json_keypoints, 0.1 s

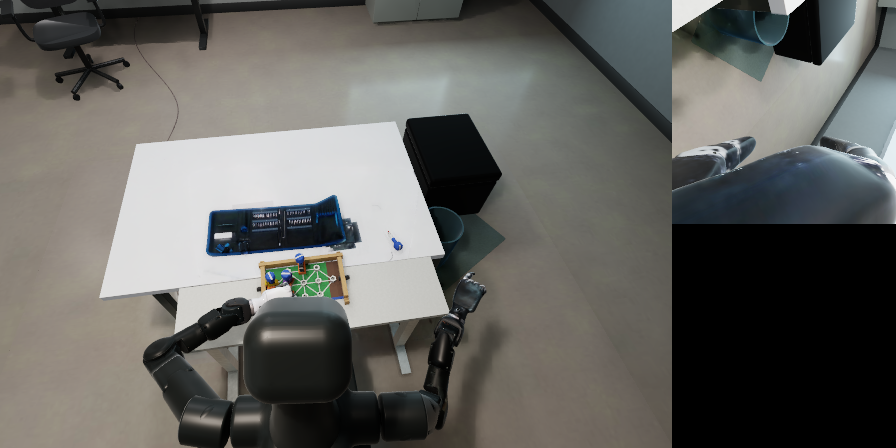R 428 -549 128, 71 -39 -59, 59 -13 80, 48, tips -34 81 169, -36 148 180, -33 94 115, -52 94 112, -70 99 108. L 431 84 51, 62 -27 -74, -12 -96 26, 14, tips 3 93 163, 5 134 174, 14 99 111, 32 102 111, 50 107 111. Camera -87 -48 1237, 57 -3 -82, -3 -100 2
{"right": {"points": [343.4, -501.5, 198.7, 408.1, -544.1, 101.0, 448.3, -553.2, 155.3], "thumb": [-33.6, 80.8, 168.8], "index": [-36.4, 147.9, 179.5], "middle": [-33.2, 93.8, 115.3], "ring": [-51.8, 94.4, 112.5], "little": [-70.1, 98.6, 108.5]}, "left": {"points": [356.7, 116.8, 140.0, 428.5, 67.7, 55.5, 432.5, 100.5, 46.8], "thumb": [3.4, 92.7, 163.1], "index": [5.4, 133.6, 174.3], "middle": [13.5, 99.0, 111.3], "ring": [32.1, 102.4, 110.9], "little": [49.6, 107.0, 110.6]}}

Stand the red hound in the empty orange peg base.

{"right": {"points": [343.3, -501.6, 198.6, 407.0, -543.9, 99.4, 449.3, -553.5, 156.7], "thumb": [-33.6, 81.2, 168.7]}, "left": {"points": [357.1, 116.8, 140.1, 429.1, 71.8, 54.4, 432.1, 96.4, 47.8], "thumb": [3.4, 92.5, 163.1], "index": [5.4, 133.9, 174.4], "little": [49.5, 107.0, 110.5]}}
